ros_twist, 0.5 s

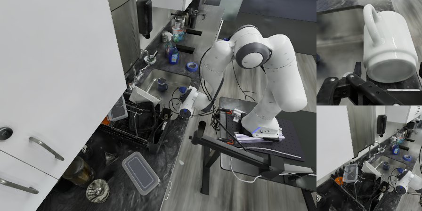R 432 -179 173, -6 -87 -49, -97 16 -16, 87. Camera 479 675 1067, 15 -62 -77, -97 -24 0

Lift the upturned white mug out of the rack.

twist: {linear: {x: -0.001, y: -0.010, z: 0.023}, angular: {x: 0.69, y: 0.10, z: 0.06}}
gripper: {position: 0.087}
